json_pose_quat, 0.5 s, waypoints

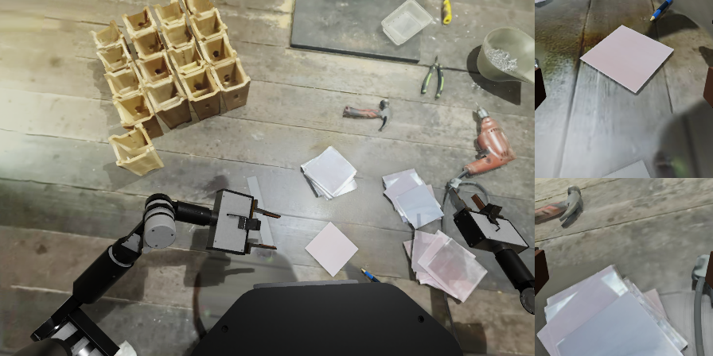R 392 -450 161, 87 -2 -48, -17 -95 -27, 74. L 316 82 166, -15 -85 -51, -98 18 0, 74. Camera 222 126 945, 29 -4 -96, -4 -100 3
{"right": {"position": [0.392, -0.450, 0.161], "rotation": [0.075, -0.849, 0.144, -0.502], "gripper": 0.074}, "left": {"position": [0.316, 0.082, 0.166], "rotation": [0.381, 0.556, -0.666, 0.320], "gripper": 0.074}}

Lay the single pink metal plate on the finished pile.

{"right": {"position": [0.384, -0.460, 0.109], "rotation": [-0.016, -0.902, 0.209, -0.376]}}
